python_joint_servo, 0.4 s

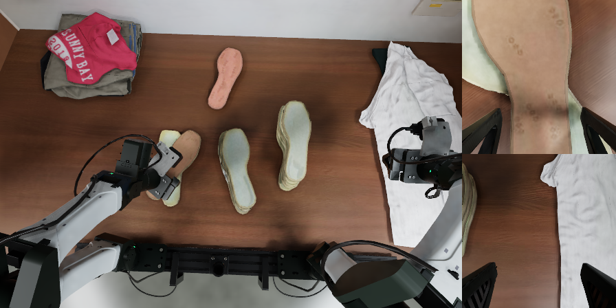R joints -46 77 69 -63 -20 -43, 243 -412 210, 45 1 -89, 2 -100 -1, 80. L joints -12 75 23 -18 9 22, 226 173 26, 32 -24 -92, -57 -82 2, 76. Camera 43 -25 810, 31 1 -95, 4 -100 0
right.servo_j([-0.800, 1.338, 1.205, -1.101, -0.343, -0.749])
right.gripper.move(0.080)
left.servo_j([-0.207, 1.302, 0.406, -0.306, 0.160, 0.381])
left.gripper.move(0.076)

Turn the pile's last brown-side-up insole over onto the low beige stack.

left.servo_j([-0.212, 1.319, 0.407, -0.286, 0.152, 0.379])
left.gripper.move(0.057)
